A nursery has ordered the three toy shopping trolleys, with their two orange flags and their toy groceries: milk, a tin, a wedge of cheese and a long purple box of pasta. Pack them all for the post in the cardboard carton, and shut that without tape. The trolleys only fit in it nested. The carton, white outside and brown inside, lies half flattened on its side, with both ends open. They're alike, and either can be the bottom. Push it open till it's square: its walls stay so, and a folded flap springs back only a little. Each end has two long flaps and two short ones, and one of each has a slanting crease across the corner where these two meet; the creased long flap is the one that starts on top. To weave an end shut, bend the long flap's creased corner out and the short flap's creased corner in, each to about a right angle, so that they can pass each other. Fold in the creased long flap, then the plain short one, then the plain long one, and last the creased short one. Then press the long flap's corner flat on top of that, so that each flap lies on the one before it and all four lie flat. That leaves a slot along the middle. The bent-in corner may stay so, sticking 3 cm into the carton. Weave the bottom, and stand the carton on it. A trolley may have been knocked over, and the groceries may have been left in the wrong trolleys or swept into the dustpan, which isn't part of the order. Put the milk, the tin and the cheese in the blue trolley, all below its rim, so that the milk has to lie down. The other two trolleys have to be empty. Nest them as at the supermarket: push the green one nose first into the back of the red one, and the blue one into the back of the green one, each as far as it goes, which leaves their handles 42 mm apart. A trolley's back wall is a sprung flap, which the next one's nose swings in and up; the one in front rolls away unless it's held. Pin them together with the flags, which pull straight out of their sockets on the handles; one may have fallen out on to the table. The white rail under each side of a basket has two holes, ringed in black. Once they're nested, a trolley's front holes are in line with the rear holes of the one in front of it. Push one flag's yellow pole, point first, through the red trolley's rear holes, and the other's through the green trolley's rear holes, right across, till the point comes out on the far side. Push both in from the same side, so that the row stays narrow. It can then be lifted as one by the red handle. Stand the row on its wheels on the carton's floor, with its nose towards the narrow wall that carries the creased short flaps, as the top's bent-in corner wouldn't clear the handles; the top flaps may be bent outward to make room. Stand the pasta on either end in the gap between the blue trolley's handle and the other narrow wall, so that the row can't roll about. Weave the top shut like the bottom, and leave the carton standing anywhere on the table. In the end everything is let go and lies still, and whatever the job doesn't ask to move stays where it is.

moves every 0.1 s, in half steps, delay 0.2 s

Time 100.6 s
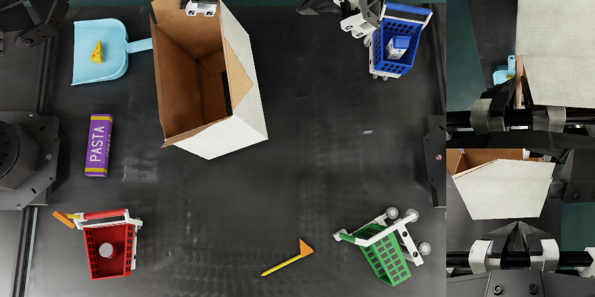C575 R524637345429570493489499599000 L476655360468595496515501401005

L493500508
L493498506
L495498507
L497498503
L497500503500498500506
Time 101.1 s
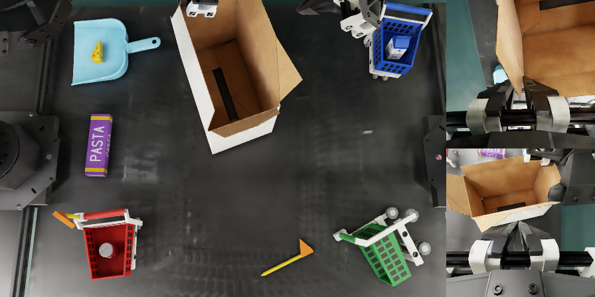C575 R524637345429570493489499599000 L476656361467594497516502401008

L497500501500500500506
hold
hold
hold
hold
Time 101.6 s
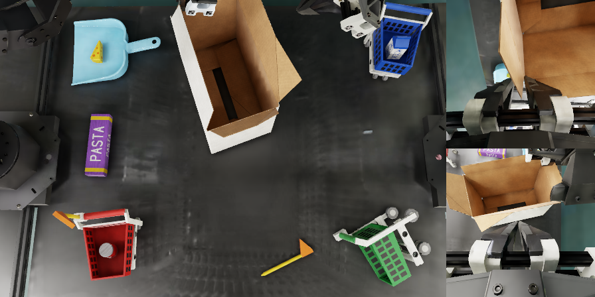C575 R524637345429570493489499599000 L475656362466594496516502401013

L506454500505502493500
L513410501510502487500
L523398496517504474500
L530404490521506463500
L542438470522506451496
L547470452521504442500
L544490438517500438500
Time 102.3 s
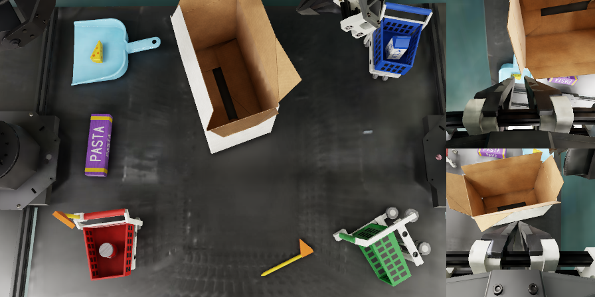C575 R524637345429570493489499599000 L479642361483598507517509402012

L538496431515498435500
R467506508 L525496426512494434500
R434514514501500496500 L518496423510492433500
R396516506 L504498422505490433490
R375518490 L495500422503488434490
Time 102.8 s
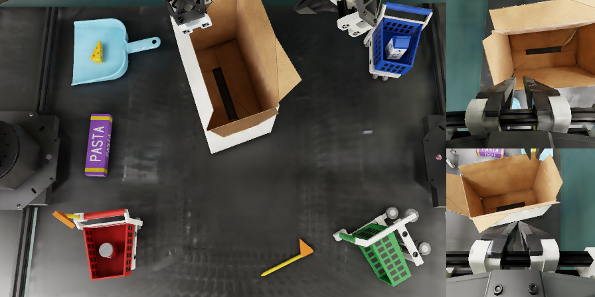C575 R520639348430571494491500600000 L484642347529594518526511404010

R412510488 L494498450502492458500
R456498491 L502500475501498481500
R486490498 L506504491
R491488501 L507504494
R492488499 L507502494
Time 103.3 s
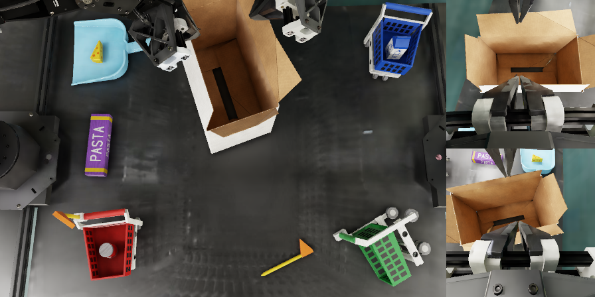C575 R505642346431572493490500599000 L483642338552582523534504406000

R496492499 L509500495
R497494497 L506500496
R498496499 L505502498
R499498497
hold
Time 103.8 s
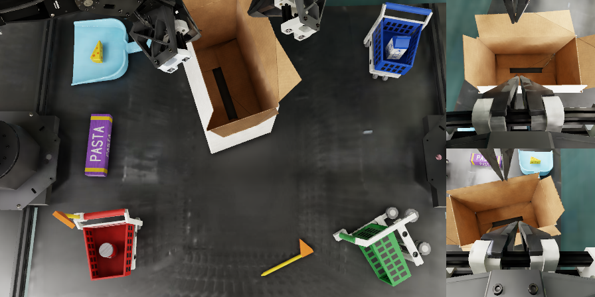C575 R505641347430571494490499599000 L483642338553582522533504406000

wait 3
R497528497 L519516506
R494560493500502500500 L535532510500502500500
R497562492 L533524509
R499560493 L519532506
R498556495 L507544503
R505548498 L483540493
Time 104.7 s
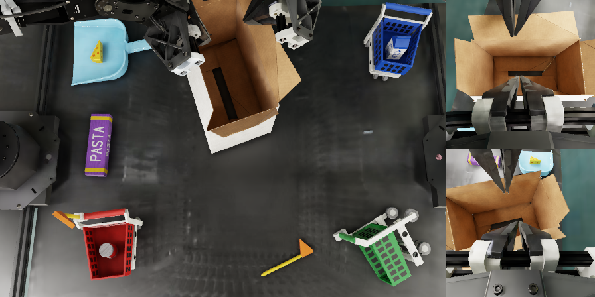C575 R503647346428570495491498600000 L488647339553582522534503406000

R515534500 L461530484
R523526503 L447512481
R524524505 L445500480
R522518509 L460502486
R524514510 L463506489
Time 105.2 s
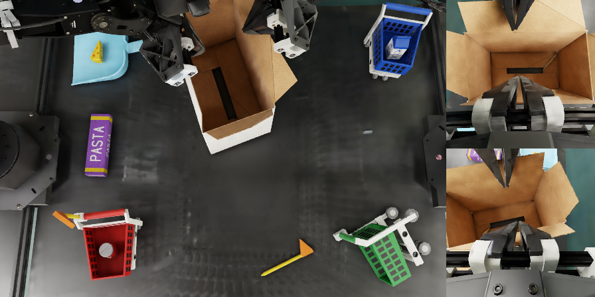C575 R503653345429570494489498599000 L482653336554581522533503406000

R527514513 L463508491
R528512511 L463508491
R524510510 L472506495
R523510512 L475506498
R525510512 L475508498
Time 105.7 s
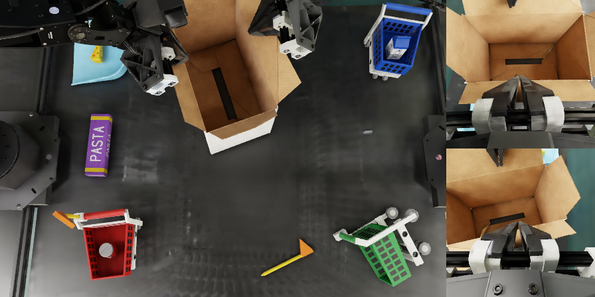C575 R506654346429570493490499599000 L476654333554582521533503406000

R525508512 L477510499
R524510510 L476508501
R524512510 L477510499
R524512510 L478508500
R520510508 L484508502
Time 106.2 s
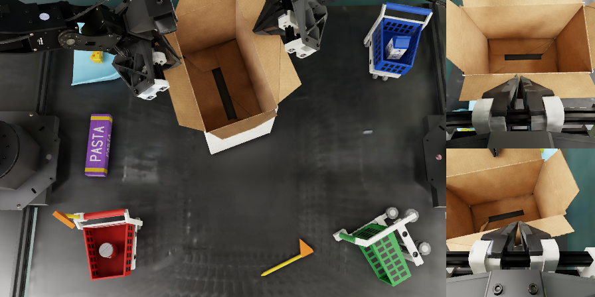C575 R508655347429570494489499599000 L473655332554581521533503405000

R517506507 L488504504
R515506506 L488506504
R515506506 L490506504
R515506506 L490504504
R511506504 L490504504
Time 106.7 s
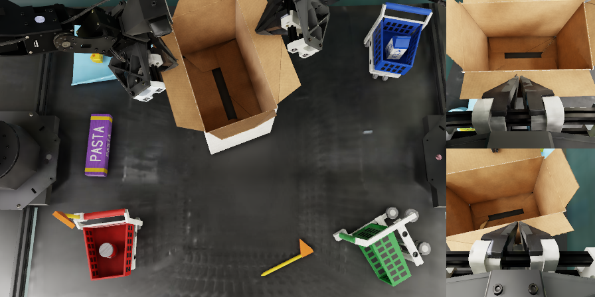C575 R509656347429570494490499599000 L472655332554581521533503405000

R506502502 L491504505
L495504502
L497502501
hold
hold
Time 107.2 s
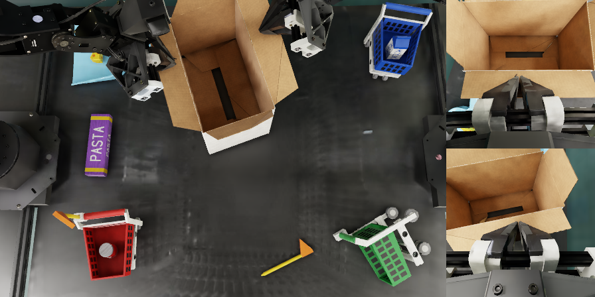C575 R510656348429571494490499600000 L471656332554581522533504406000

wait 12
R504460500 L501460496500504500500
R506422500499500497500 L503418493502506501500
R535442503500494483514 L520416471509524504514
R565482505503488467507 L535436451516542504506
R593520510502488453506 L544462427521558506500
R605532512501492449500 L546478417520562508500
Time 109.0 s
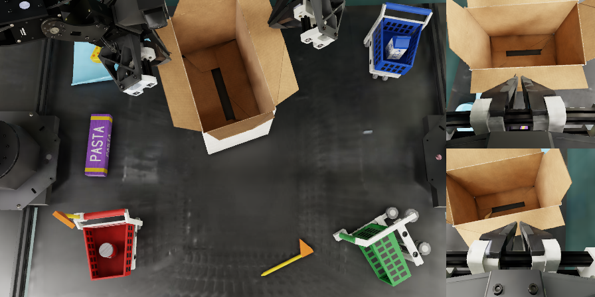C575 R518651347438578491488502599008 L471647329552584518521509403007

R613530513502494447506 L545486415522564509505
R619528516500496446505 L542488413520564508506
R623524517501500444507 L538488412521564506506
R627520517501504444505 L534488410521564506500
R630510516502506442508 L530490409520566504500
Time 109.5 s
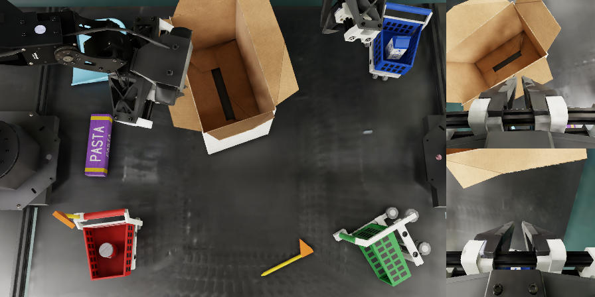C575 R546659350479597488487509599014 L478647310549587506466526410008

R632504515500508442506 L529488406520566504500
R630494514500510442507 L529490408520564504500
R630488514502512441505 L529490408520564504500
R586490507501508460500 L535492413520564504506
R540494503501504481500 L539494414520564504506
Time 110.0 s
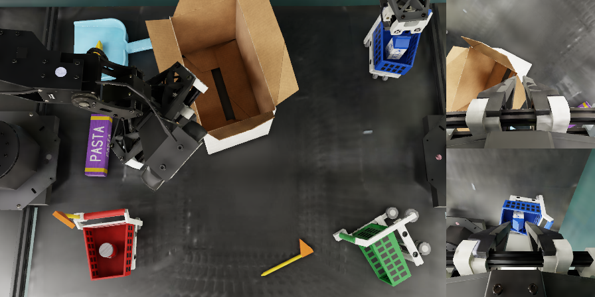C575 R574658353520597488499512599025 L483647292544590497425535444010

R510498502500500494500 L548500418520564504506
L556504421521564502500
L567514426522562505500
L577520427524562505500
L580532429524562505500
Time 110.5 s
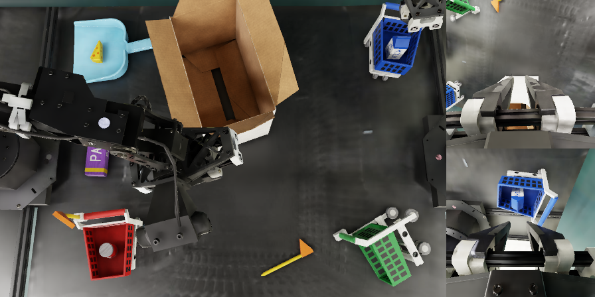C575 R577658354524596489500512599025 L492651279537593493407536489016

L582540430522564505500
L579548428521562506507
L576552425521562506507
L566560423519562507506
L560562421519564507500
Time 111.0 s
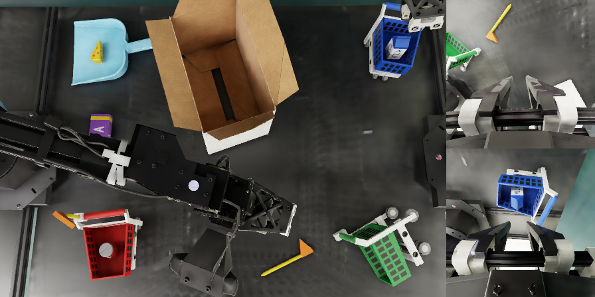C575 R578658354525596489500511599025 L509664267526597496412525541022

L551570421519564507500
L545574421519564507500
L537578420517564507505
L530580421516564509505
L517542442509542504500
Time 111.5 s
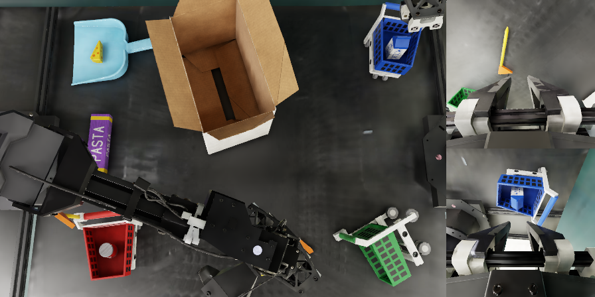C575 R578658354525596488501512599025 L520685253514599501442508581027

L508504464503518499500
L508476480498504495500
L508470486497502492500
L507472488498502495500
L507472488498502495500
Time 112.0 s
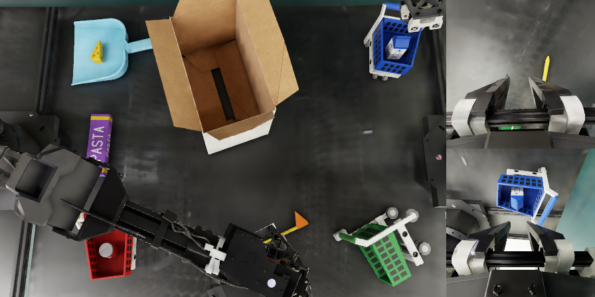C575 R578658354525596488501512599025 L521694247511599503457502590029

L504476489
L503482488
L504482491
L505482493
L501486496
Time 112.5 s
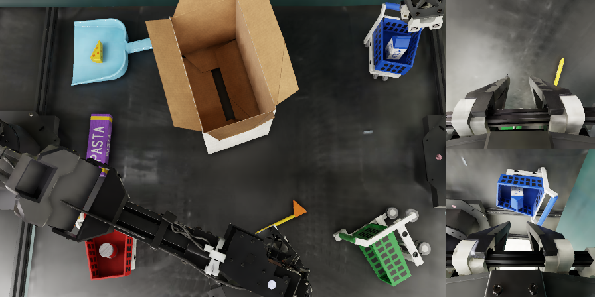C575 R578658354525596488501512599025 L522693246512599503458503591029

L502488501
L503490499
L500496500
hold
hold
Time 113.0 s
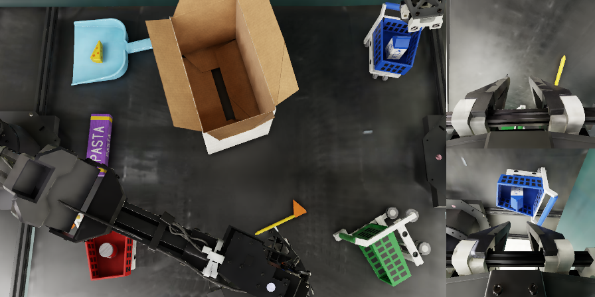C575 R578658354525596488501512599025 L522691246513599502458503591029

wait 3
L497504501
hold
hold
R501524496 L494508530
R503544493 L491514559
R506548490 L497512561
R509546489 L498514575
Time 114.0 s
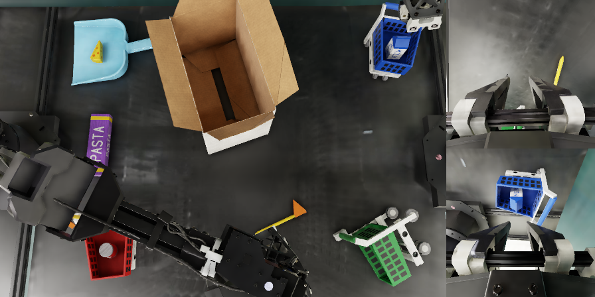C575 R577660354524596489501511599025 L520692248513599502460503592029

R512542487 L493516575
R511538489 L492516563499500502500
R513538490 L495520556
R515540491 L495522543
R516534492 L495522535
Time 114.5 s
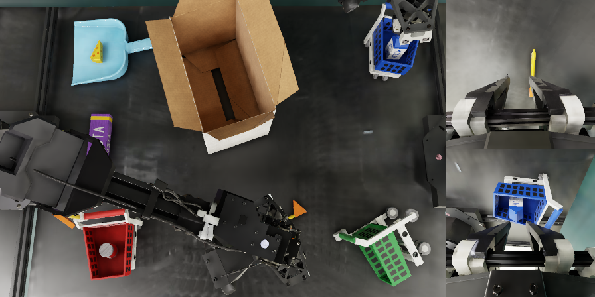C575 R578668353524597490500511599025 L520694262513599502459504591029

R512520492 L495524522
R512512492 L499526513
R511508494 L499526508
R511508494 L496532509
R510508496 L496536511
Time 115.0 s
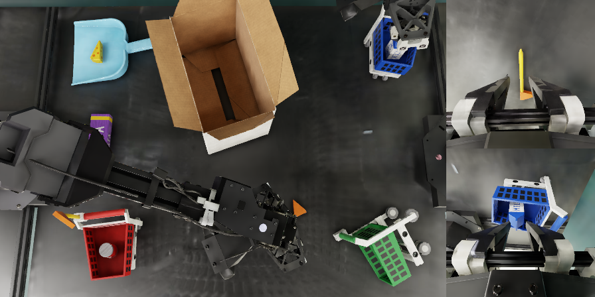C575 R578671353524597489500511599025 L520697265515599501460505591029

R510508496 L494538510
R508506497 L494542510
R505504498501500498486 L494540510
R504502500501500498486 L493538512501500507500
R502500501500498500480 L491536511501500507490
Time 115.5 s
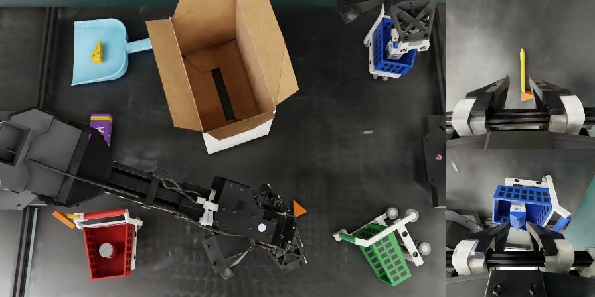C575 R579672352525596489500511599020 L520698265516599501460506591029

R500500500500498500487 L491534511501498507490
L491534511501498507484
L490534513501498507489
L493526508502498505494
L496518505
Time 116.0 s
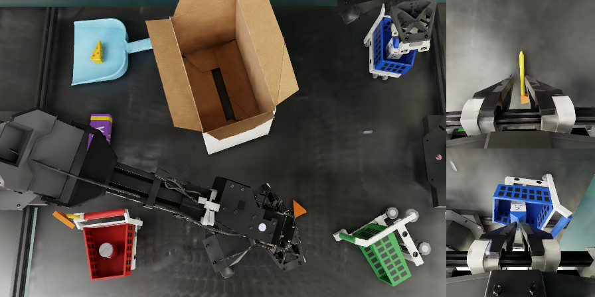C575 R580672352525596489500511599002 L520700266515599501460505591011

L497514503
L497512503
L497514503501500503490
L497512503501500503490
L496512499
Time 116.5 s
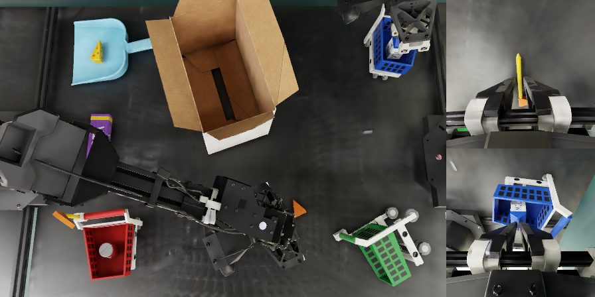C575 R580672352525596489500511599002 L520700266514599502460504591005

L496512499
L496512499
L497512501
L496512499
L498512499
L496512499
L498512499
L497512501
L498512499
R501498498 L494490500499492502496
L488466502499486502496
L470466505499462502496
R501496498 L458466507501440498496
R500468500 L454466507501430496496
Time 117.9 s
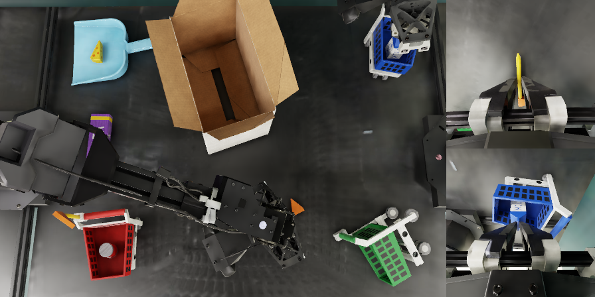C575 R580672352525596490500511599002 L517700267511599503450503586004

R499440497 L452466507501428496496
R495420502504504501498 L452468502500428496496
R493414506509506506498 L452472502500428496496
R491432507516516509498 L451472504500428496496
R490450504523526512498 L449474503501428496496
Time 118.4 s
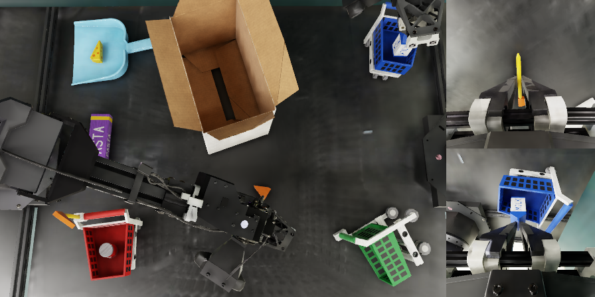C575 R581663351527596488500513599002 L505698271506599510409502542004

R488464504527532513498 L449474503501428496496
R488470502529532514498 L450478501500428496496
R492476499526534515498 L450480501500428496496
R493478497526534515498 L450480501500426496496
R493478497526534515498 L451482504500426496496
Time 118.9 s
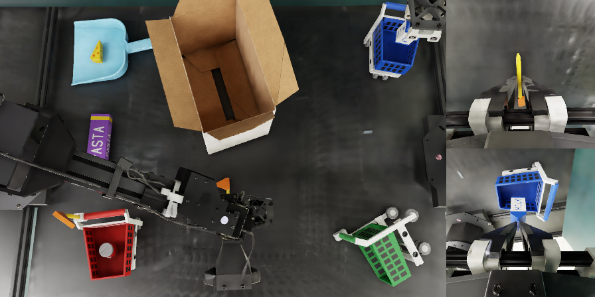C575 R579657351518598499524497597002 L493697273499599513401501484004

R491478496526532517498 L450484506500426496496
R493482497524534516498 L449486508501424496496
R495484496522534515498 L453486509500424496496
R495486496522536515498 L454488512500424496496
R495488496522534515498 L452490513499424497496
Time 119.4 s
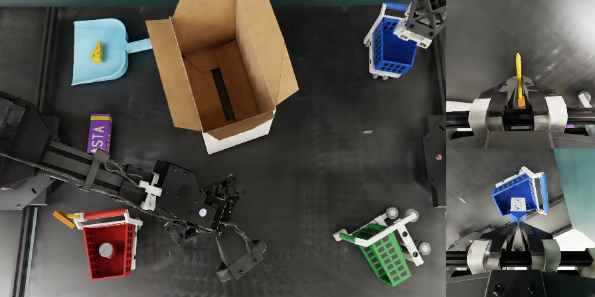C575 R579654350509599513553484583002 L479697274490599512433502426004

R495492496521536513498 L462496508499440497496
R497496497522536511498 L472504506500454496496
R497498497522536511498 L486516503500474496496
R498500499522534511498 L496522500499488497496
R498502499522534511498 L502514501
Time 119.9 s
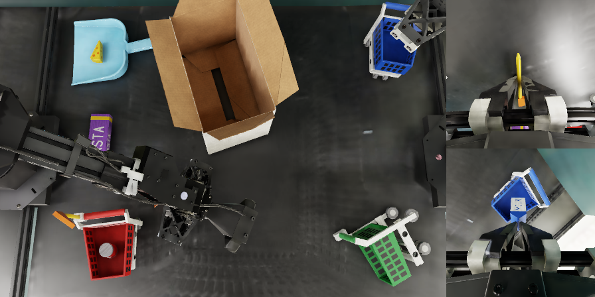C575 R579654349507597524574479564002 L472699275487599508464503407004

R498504499523534512498 L499508502
R496504499525534512498 L497506503500498500516
R496506500525532512498 L499506502500498500516
R495508502526532510498 L499504502500498500512
R495508502527532513498
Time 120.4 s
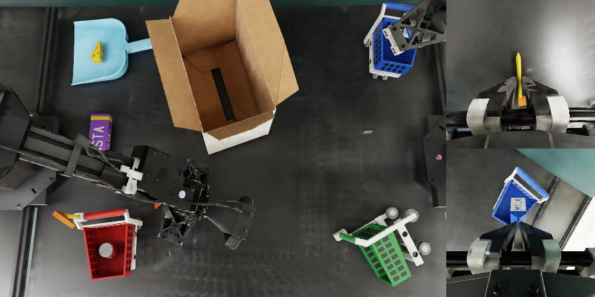C575 R579657348508592538590477537002 L473700275488599507465502406017

R493508501528530516498
R490506503528528516498
R488504502529524518498
R487504501529524520498
R485504500529522525498
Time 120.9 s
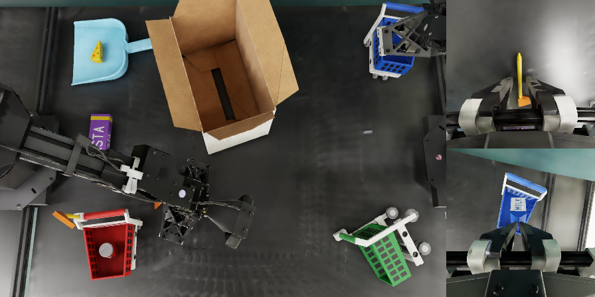C575 R578660347509584554599485506002 L473700275488599507466502406019

R482502501527520528498
R487500501519510518498
R492496503510502506498
R496494505
R496494505
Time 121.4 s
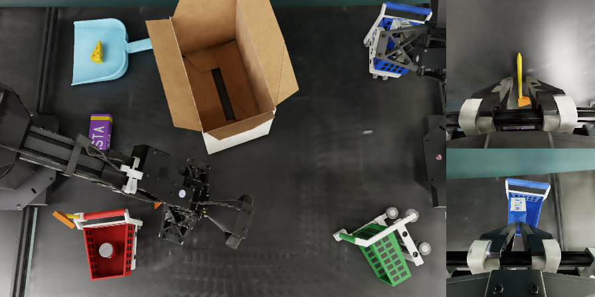C575 R576661347505577563600498494002 L473700275488599507466502406019

R496494505
R497494503
R497494503
R497496501
hold
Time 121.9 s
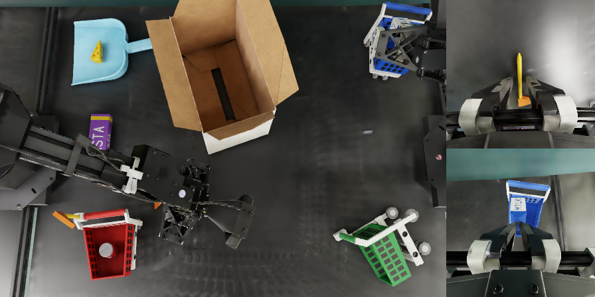C575 R575661347505576565600498494002 L473700275488599507466502406019

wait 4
R497498501
hold
hold
R501512509504500501498 L501474496
R504524517511500500498 L503444493
R511534520512500498498 L510422487
R513542512506500496498 L519412464497496497505
R513544505 L515414446496492499505
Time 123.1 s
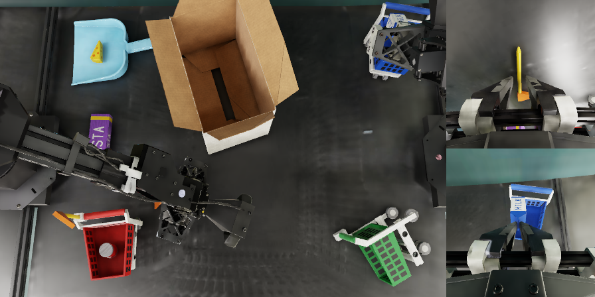C575 R574662350503572569600501494002 L471696275485599507467502406019

R514544502 L509420435496492499500
R514546502 L502418430496494499505
R518550499498500495498 L498418430496494500500
R524556495495502491498 L497420432496494500500
R526544493494504493497 L484422438495492502505
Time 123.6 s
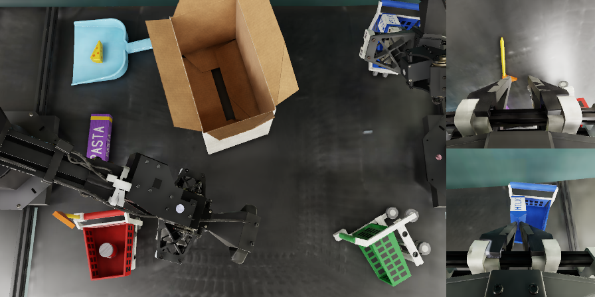C575 R572669352501570572600503496003 L471682264479598505476500403027

R526532493495504491497 L472422441495492502500
R525524493494504493497 L471430449495494502500
R522520494496504494497 L457438463493494501506
R524518495496504494498 L447444472493492501505
R524518495496504494498 L439452480494492504500
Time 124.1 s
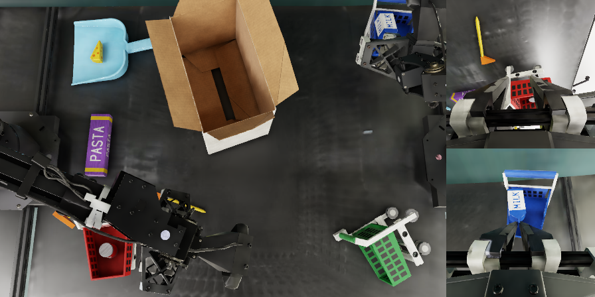C575 R573672351502570571600502496002 L464671255473596501484497401035

R519514495496504494514 L441466487496494505506
R519512497495504496512 L447474492497494503506
R513508499497502497508 L457478494497496503500
R508504501 L464482494
L470484494497498501500
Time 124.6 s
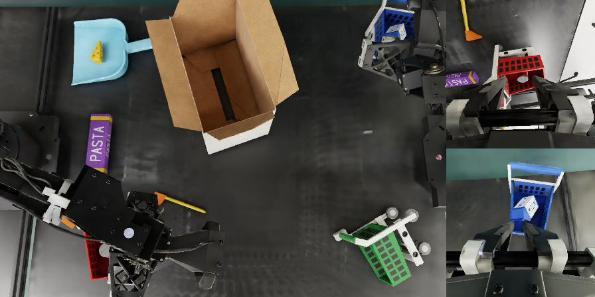C575 R576674350504572569600500494013 L453666254469595498491495401042

L474486494
L478486495
L479486494498500499500
L479486494
L480488492497500501500
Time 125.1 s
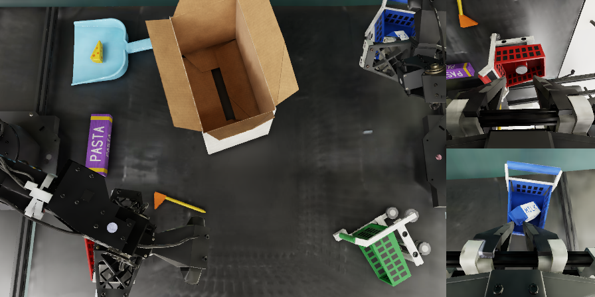C575 R576674350505572569600499494013 L449665254467595497493494400042

L487490495
L492490493
L494490493
L496490494
L496490494
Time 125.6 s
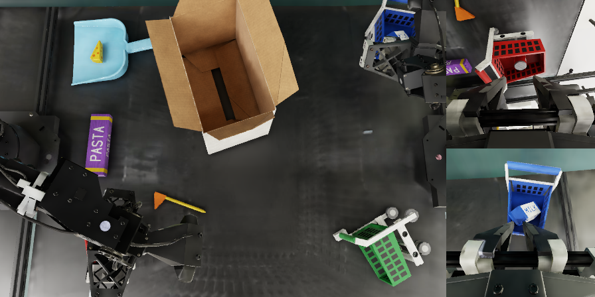C575 R576674350505572569600499494013 L447665254467594496494494400042

L496490494
L496492494
L499494497
hold
hold
hold
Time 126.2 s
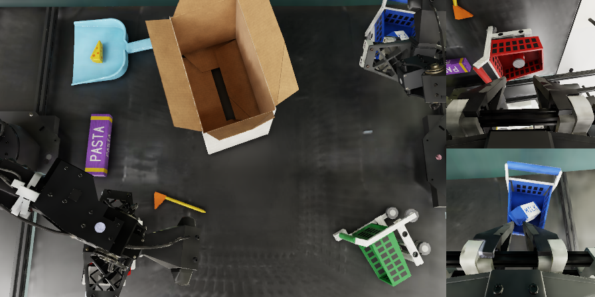C575 R576674350504572569600499494013 L446664253467594496493493400042

R499476493500500500505
R500454485500500500505
R497452490491512507506
R493464497481524516500
R497482507469536522505
R500490515464544524500
R501494518462546526500
